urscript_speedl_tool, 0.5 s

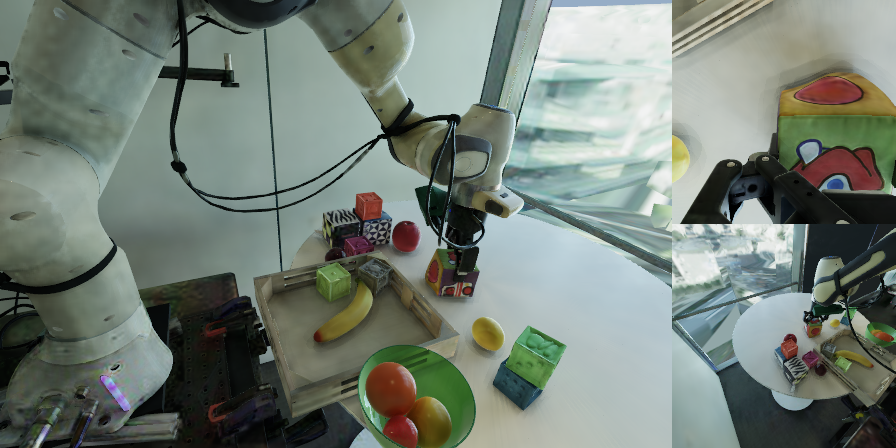R 276 434 595, 0 100 1, 8 -1 100, 76. Camera 488, 1 48 88, 100 -3 0

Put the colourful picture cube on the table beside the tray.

speedl(in_tool([0.000, 0.000, 0.001, 0.00, 0.00, 0.01]), a=5)
rq_move(0)
